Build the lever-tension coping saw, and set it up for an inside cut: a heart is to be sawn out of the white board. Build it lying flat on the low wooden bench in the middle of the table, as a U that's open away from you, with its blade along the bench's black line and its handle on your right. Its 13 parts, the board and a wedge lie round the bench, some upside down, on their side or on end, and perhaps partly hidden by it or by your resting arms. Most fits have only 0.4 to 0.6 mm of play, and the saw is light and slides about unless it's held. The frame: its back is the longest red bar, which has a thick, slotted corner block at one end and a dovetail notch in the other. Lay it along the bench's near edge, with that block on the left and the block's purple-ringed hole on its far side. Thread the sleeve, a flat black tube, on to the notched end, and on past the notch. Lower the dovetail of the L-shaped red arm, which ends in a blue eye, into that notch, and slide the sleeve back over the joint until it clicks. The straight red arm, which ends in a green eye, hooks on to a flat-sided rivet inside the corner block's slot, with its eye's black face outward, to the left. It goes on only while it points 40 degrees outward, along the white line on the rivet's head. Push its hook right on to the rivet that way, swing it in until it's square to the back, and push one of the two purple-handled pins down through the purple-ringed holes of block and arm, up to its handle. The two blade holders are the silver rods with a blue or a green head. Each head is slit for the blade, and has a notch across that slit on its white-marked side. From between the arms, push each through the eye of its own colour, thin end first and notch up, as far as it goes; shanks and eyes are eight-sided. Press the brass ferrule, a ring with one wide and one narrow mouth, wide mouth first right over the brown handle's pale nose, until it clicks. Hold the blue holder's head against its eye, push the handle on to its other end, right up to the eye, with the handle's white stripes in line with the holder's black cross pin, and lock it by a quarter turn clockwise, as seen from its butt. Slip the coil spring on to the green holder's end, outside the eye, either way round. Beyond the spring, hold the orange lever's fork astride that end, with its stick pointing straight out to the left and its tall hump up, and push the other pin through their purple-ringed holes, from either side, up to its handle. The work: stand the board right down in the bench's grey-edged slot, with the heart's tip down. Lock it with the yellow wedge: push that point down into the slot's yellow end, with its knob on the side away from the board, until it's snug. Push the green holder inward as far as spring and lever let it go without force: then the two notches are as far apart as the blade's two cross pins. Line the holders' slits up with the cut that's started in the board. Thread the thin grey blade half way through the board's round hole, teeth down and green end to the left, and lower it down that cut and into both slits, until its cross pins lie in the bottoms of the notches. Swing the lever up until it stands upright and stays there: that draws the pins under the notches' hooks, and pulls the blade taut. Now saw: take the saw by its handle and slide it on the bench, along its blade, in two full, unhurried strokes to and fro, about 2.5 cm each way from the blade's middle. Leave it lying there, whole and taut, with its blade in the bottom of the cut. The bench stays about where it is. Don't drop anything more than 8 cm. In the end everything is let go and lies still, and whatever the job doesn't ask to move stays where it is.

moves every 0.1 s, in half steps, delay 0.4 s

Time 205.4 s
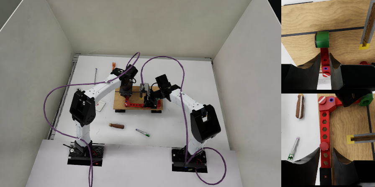C562 R506717347420559497511520597028 L478723363505597522599498489017

R603470571478556476500 L498498500
R609466564478558476500 L498498498
R611460562480558477500
R616460550480560477500
R621460541480560475500
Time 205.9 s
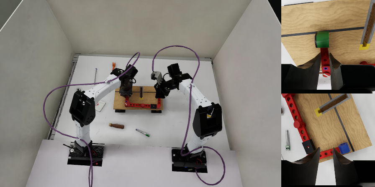C562 R526713361436576512545526585028 L478723363505597523599498489017

R624460529480560475500
R626458523482560473500
R629458509480560473500
R630456501480562471500
R632460493480562471500
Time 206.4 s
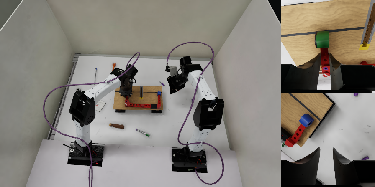C562 R551714368461591514579525556028 L478723363505597523599498489017

R631464485480562469500
R608514492486550475500
R585560508492540478500
R544596521501524490500
R519616537510512495500
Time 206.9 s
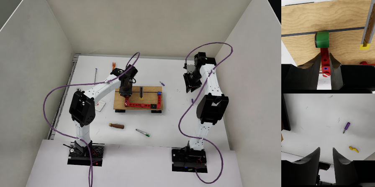C562 R581712366489599502599510514028 L478723363505597523599498489017

R504598552520506501500
R500572562528504502500
R501532568532502502500
R499508564532502502500
R498496558528502504500
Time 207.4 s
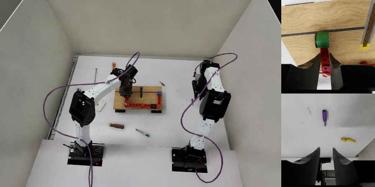C562 R592727359499599486600500497028 L478723363505597523599498489017

R496492550524502504500
R495490546522502504500
R493488545522502504500
R493488541520502505500
R492488533516502505500
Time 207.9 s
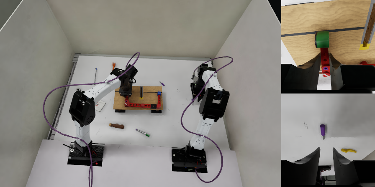C562 R593735362501600490600499497028 L478723363505597523599498489017

R494486525512500505500
R495484516508500505500
R497484512506500504500
R499486510
R500490502
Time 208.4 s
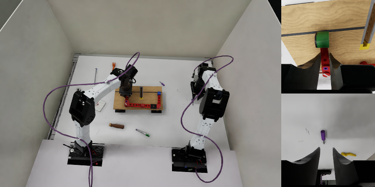C562 R593736365501600495600499496028 L478723363504597523599498489017

R502494498
R502496496
R502496498
R500496498
R502496500
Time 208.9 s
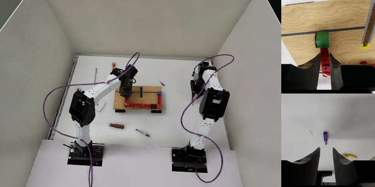C562 R592734367498600499600501496028 L478723363504597523599498489017

R502496500
R502496500
R502496500
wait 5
R498516500
R496530500
R494538498
R496546494
R495550488496498500500
R495550490
R495548490
R495542490
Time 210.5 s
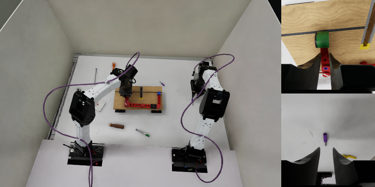C562 R592735368499600501600501496028 L478723363504597523599498489017

R493544488494498500500
R493548486494498500500
R493548486492498501500
R493544486492498501500
R493538486492498501500
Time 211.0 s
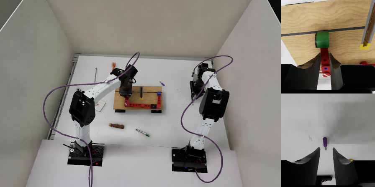C562 R592738368499600502600501496028 L478723363504597523599498489017

R493538486492498501500
R493538484490498501500
R493538482490498501500
R493534482490498501500
R495530486492498501472
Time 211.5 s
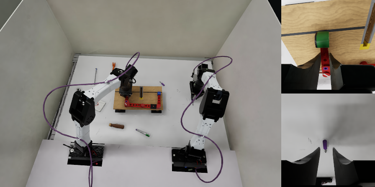C562 R592740369499600503600501496028 L478723363504597523599498489017

R495522492494498500472
R498510498496500500483
R498508500498500500492
R498506500498500500492
R498508500498500500492
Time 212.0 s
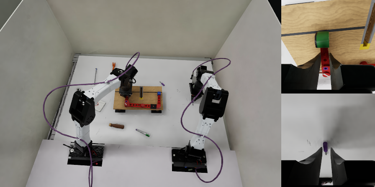C562 R592743367499600500600501496009 L478723363504597523599498489017

R498508500
R498508500
R498506500
R498506500
R498506500
R498508500
R498508500
R498508500
R498508500
R498508500
R498508500
R498508500
R498508500
R500490500 L500498502
R500472500500500500492 L500498502500500502490
R500452496
R500434496
R494400468 L502496504
R488370443 L502496504
R475340410508498497492 L502498504500500500514
R463326382512496495492 L504502502
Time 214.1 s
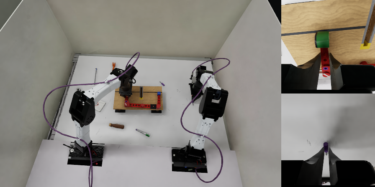C562 R592742366499600498600501496009 L477723362504597522599498489017

R436362422525484486492 L504504502502500498511
R416408474538474477492 L504508500
R396452534552466474492 L502508500494500500500
R389474572564468475492 L502508502488500501500
R386464592577474480492 L500508502482498503500
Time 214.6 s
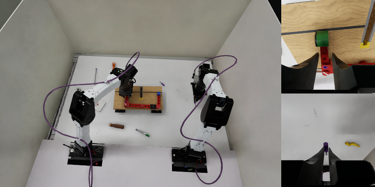C562 R587720354501600505600499500009 L477722362504597522599498489030

R379444603589478488492 L500518502476498506500
R364418594596480497492 L492532495469496510500
R354404583599480507492 L485536489465496511500
R348390561598484519492 L483532487465496511500
R345380543596486527492 L483528487465496511500
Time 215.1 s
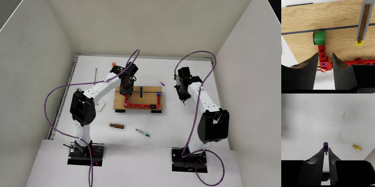C562 R564719357509595529595484526009 L479718364506597522599497489030

R347370519593488537492 L485526487473498508500
R350360503590490546492 L485528485478498508500
R360352478582490556492 L485528481482500507500
R367346461577492565492 L487526487486500505500
R381342438570492575493 L489528491488500505478
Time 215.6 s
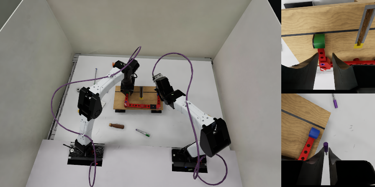C562 R534713362495573568588471538009 L480719365503600510600498491030

R392340422564490582493 L492528495490500503478
R393362428552492584493 L492526495490500505485
R389382440544492587493 L494522496492500503500
R392444498531500572493 L496514494
R399506545520504555493 L496514496
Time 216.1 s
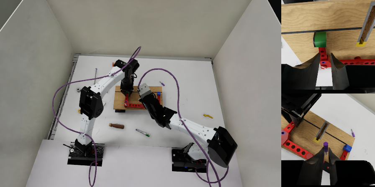C562 R505699351467538586587476544008 L479720364501600505600499491014

R423544572513508539493 L496514496
R439542573510508533493 L496512496
R462496555515506539493 L496512496
R471462538517504543495 L498512494
R478440526517502541500 L498512494
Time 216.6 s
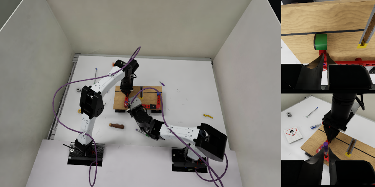C562 R482700343452513587587491549008 L478721364502600502600499492005

R483442519513502535500 L498512494
R500500500500500500500 L500500500500500500500
R500500500500500500500
hold
R502492506
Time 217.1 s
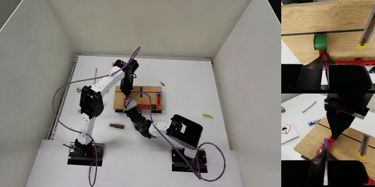C562 R477714349454509588588494547000 L478721364502600502600498492005

R502492506
R502492506
R502492506
R502492506
R502492506
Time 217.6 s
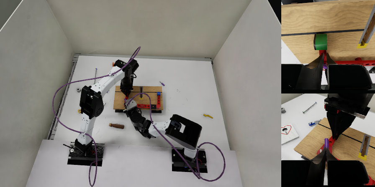C562 R477714349454510588588494547000 L478721364502600502600498492005

R502492506
R502492504
R500492502
R500492500
R500492502
R500492502
R500492500
R500492500
R500494500
R500494500
R500494500
R500494500
R500496500
R500498500
R500500500500500500500
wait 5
R502498500 L496502500
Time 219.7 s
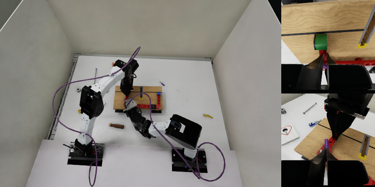C562 R477714349454509588588494547000 L478721364502600502600498492005

R502494500 L492504503
R502492498 L492504501
R502490496 L494504500
R505482488 L494504500
R509476481 L494504500
R515472481500498496500 L494504500
R515474479500498494500 L494504500
R511484485497494486536 L494504500
R505494492497490480536 L494504500
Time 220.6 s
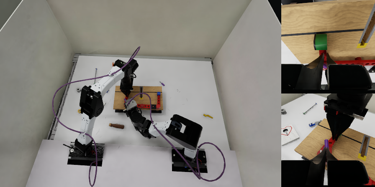C562 R477712349454509588588495547000 L478721364503600502600497492005

R504502496494484474530 L494504500
R502504502494480472500 L494504500
R504500506494478470500 L494504500
R505494508494476472500 L494504500
R504488506494474470500 L496496500
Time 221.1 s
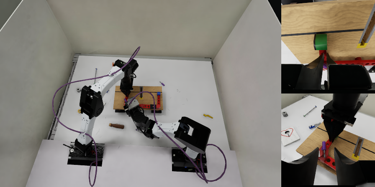C562 R480708347452510587587492549036 L478721364503600502600497492005

R504482504494470472500 L500488500
R506476502494466472500 L502480500
R512476499492464471500 L502470500
R516480493488458469500 L500462498500496500522
R517484487486454469500 L498452494500490498522
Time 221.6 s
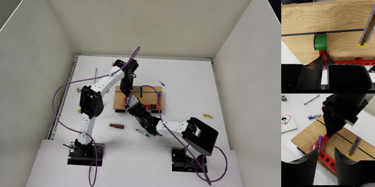C562 R483709348445523580578481559036 L478721364503600502600497492005

R521494480482448469500 L495442488496478496516
R522502474478444470500 L495436488493464492500
R520508470474440474500 L493440488489452491500
R516510467472438478500 L495448482485446491500
R512510467471438488500 L497456480483444491500
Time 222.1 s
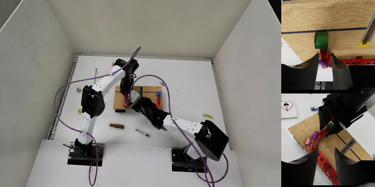C562 R488706349437535569564475572036 L478720363500600497600500492026

R506510468471440494500 L503458480483444491500
R502512470470442500500 L505468482483444491500
R498516472470446502500 L505476482483444491500
R498512472471450508500 L505484482483448493500
R500502474473454512500 L505482482487454493500
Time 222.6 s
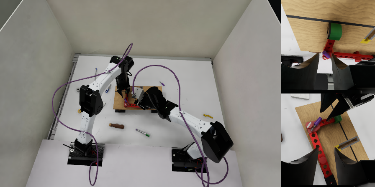C562 R495707348425552541536481591036 L474716360503599487598500519027

R492508476477462514500 L509474489493460492500
R484516479481468513500 L512470493497466492500
R476528480487476511500 L516462503505476492500
R475532484491482509500 L517458507511482491500
R479520489494488506500 L515456509513488491500
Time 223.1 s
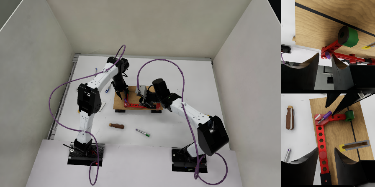C562 R498710347418555517517495598036 L472719357506596474591505541027

R483514489496490506500 L515458507513490491500
R489510489494490504500 L513456507513490491500
R491510487494492504500 L513456507513490491500
R493512486492492503500 L511456507513492491500
R493512486492492503500 L508464505510496493500
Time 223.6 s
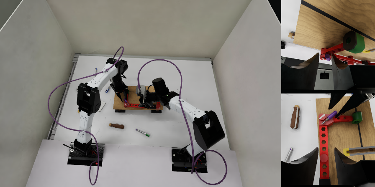C562 R496714347415552508510500600036 L472721356508595471587508549027

R495512486492492503500 L504480502506498496500
R495506490496494500500 L502496502
R498502494 L502504502
L500504502
hold
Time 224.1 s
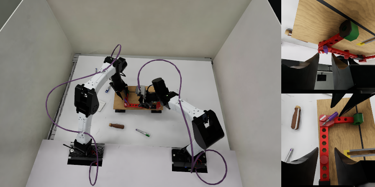C562 R495715346414551505507502600036 L474715357513596477585501553027

hold
hold
hold
hold
hold
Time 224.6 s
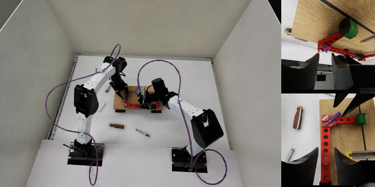C562 R495715345414550504506502600036 L474715357513596477585501553027

hold
hold
R498496502
R494502502 L500508500500496500500
R490508501 L498514500500492500500
R486514503 L498520498500490500500
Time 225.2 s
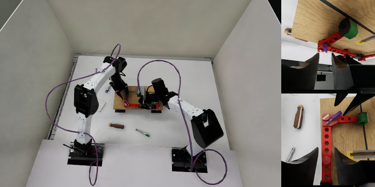C562 R495716345414551503506503600036 L474715357513596477585501553027

R484516505 L495522492500488502500
R487512509 L495512492500488500500
R489512511504504504500 L498504496504490500500
R489512509504504504500 L500498498506492498500
R491514509504504502500 L500494496504494498500
R490520505 L498496494
R492522503 L497498492
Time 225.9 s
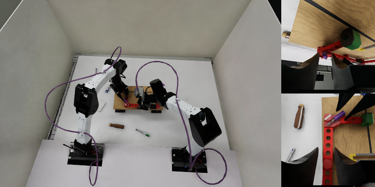C562 R493718344414551501504504600036 L474720357513596476583503556027

R494518502 L497496492
R498514504500506500500 L497494490
R502512504500506500500 L497494492
R502512504500506500500 L495494492
R504512504500506498500 L495494492502498500473
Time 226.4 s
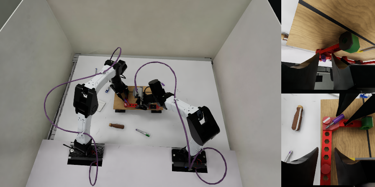C562 R491720345414550501503502600036 L474721357514596478582501557027

R504512504500506498500 L497494492502498500474
R504510504500506498500 L495494492500498502484
R502506502 L498494496500498502492
L498496496500500502492
L498496496500500502492
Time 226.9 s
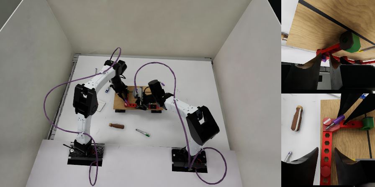C562 R491720345413550502503502600036 L474721357515596478582501557013

R498498500500500500474 L498496496
R498498500500500500474 L498498496
R500498498500500500481 L498500496
R500498498500500500489 L498500496
R500498498500500500489 L498500496
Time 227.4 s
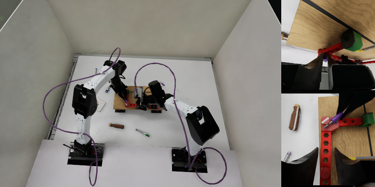C562 R491721346414551504506502600029 L474721357515597479581500558009

R500498498500500500489 L498500496
hold
hold
hold
hold
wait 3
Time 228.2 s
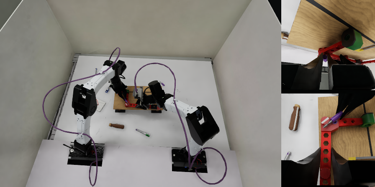C562 R491721346414551504506502600022 L474720356515597478581501558009

R500498498 L500492500
R500500494 L500486502
R500500494 L502474502
R500500494 L502462506
R500500496 L500446502
R500500496 L496438494
L489434483515510491492
R500500496 L486430477529522482492
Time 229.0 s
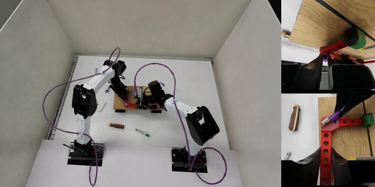C562 R491721345414551505506501600022 L473719355514596477581502558009

R502496498 L491442485546536475492
R502494500 L504460502560546470492
R502490502 L516482525568552469492
R502486504 L525496542572554471492
R495486510500496500490 L532496550576556472492
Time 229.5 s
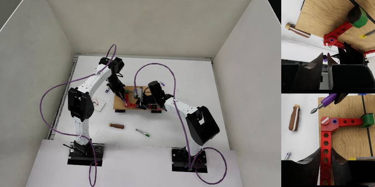C562 R491721345414551505506501600022 L470707350517597484584494554009

R487486519500494500490 L536488552582558472492
R482486525500490500490 L536478552586558474492
R475486536500486502490 L536470554588556476492
R476488532502488504490 L536464554591556479492
R484488523502490504490 L538462551591554481492
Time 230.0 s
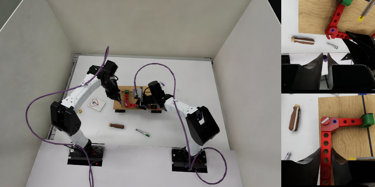C562 R491721345414551504506502600022 L469705348529595511592469523009

R491488515502492504490 L536458550593552483492
R493488513502494504490 L536450548595550485492
R493490513502494504490 L533442544597548487492
R493494513502494504490 L533436542601548487492
R495496512502494504490 L533434540599544489492
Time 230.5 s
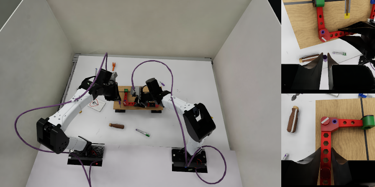C562 R489721348415552501503503600022 L469703348543583536590460485009

R497498508502496504490 L533432538596540491492
R501500508 L535432536588534492492
R501504508 L535432534582530492492
R501504508 L535442534572524493492
R501506508 L535448534564522493492
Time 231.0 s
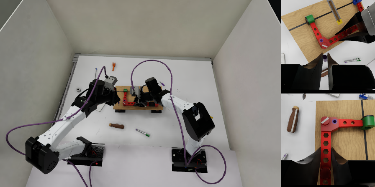C562 R488721348415552500501503600022 L468700348557557559581475447009

R501506508 L539460539550518492492
R501506508 L539470543540514493492
R501506508 L541478541531512492492
R501506508 L541492537526510492492
R501504508 L534498530522510492492
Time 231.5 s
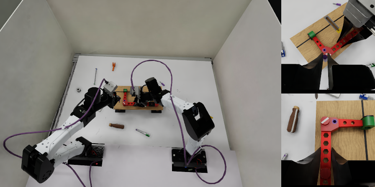C562 R488721348415552499501503600022 L470699350563539567574494433009

R502504506 L530496526520508493492
R500504504 L526492522520508493492
R500504504 L524490520520508493492
R500504504 L523490518518508495492
R502504504 L523490518518508495492
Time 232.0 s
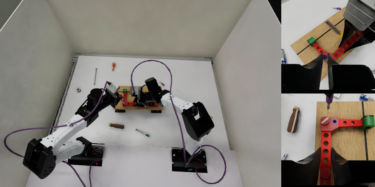C562 R487721348414551498500503600022 L472702353565535568573497432009

R502504504 L523488518518508495492
R502504502 L521488519518508495492
R502504504 L521484517516508495492
R502504502 L521480517516508493492
R502504502 L521478517516508493492
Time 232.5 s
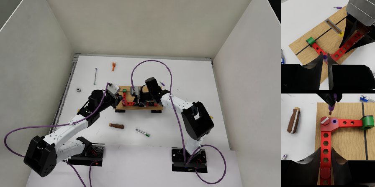C562 R487721348414550498499502600022 L473705354565534568573498432009

R502504502 L521478517516508495492
R502504502 L521480515516508495492
R502504502 L521480515514508495492
R502504502 L519480513514506495492
R502504502 L515476511514504495492
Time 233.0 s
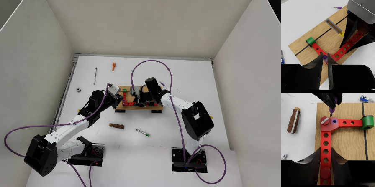C562 R487721348414550498499502600022 L473706354565533568573498432009

R502504502 L511474509514504493492
R502504502 L507478508510502495492
R502504502 L502488504
R504504502
R502504502
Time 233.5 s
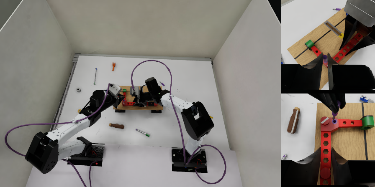C562 R487721348414550498499502600022 L475705356567530568571500430009

R502504502
R502504500 L498504500
R502502500 L498504500
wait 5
R502504502 L498506498
R504504506 L496510496498496502492
R502504504 L496514496
R502504502 L496516494500496504492
R502502502 L496514496
L498512498
L498504502
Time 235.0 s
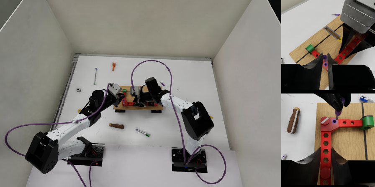C562 R487721349413550498499502600022 L475704356568527568570501429009

L498498504
L500494504
L500494504
L500494504
L500494504
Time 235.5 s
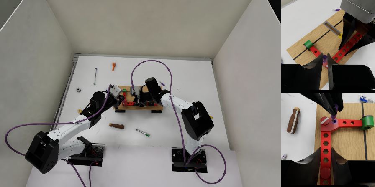C562 R487721349413550498499502600022 L475707355567529568571501430009

L500494504
L500496502
hold
hold
hold
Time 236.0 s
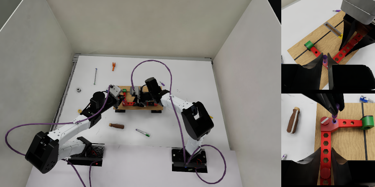C562 R487721349413550498499502600022 L475706355567529569571502430009

L500502500
L500506502
L500508502
L500510502
L500510500
L500508500
